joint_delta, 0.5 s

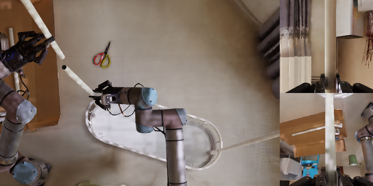R joints 114 -72 61 -101 -32 -63, 466 174 556, -16 86 -49, -99 -17 3, 22. L joints 72 -84 33 -129 -107 1, 533 305 1004, 82 -58 0, 58 82 0, 21. Camera 205 -130 2153, 21 6 -98, 34 -94 1

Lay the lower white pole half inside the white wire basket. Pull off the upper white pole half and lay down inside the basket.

R423411670582288387478 L500500500500500500479
